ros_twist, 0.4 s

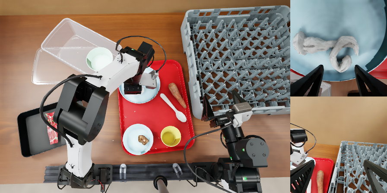R 240 -218 222, 98 18 1, 18 -98 2, 94. L 349 80 43, 3 13 -99, -100 -4 -4, 60. Camera 65 29 789, 30 -1 -95, -2 -100 0

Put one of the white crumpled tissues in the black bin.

right_twist: {linear: {x: 0.000, y: 0.000, z: 0.000}, angular: {x: 0.00, y: 0.00, z: 0.00}}
right_gripper: {position: 0.094}
left_twist: {linear: {x: 0.001, y: 0.001, z: -0.001}, angular: {x: 0.00, y: 0.01, z: 0.01}}
left_gripper: {position: 0.059}
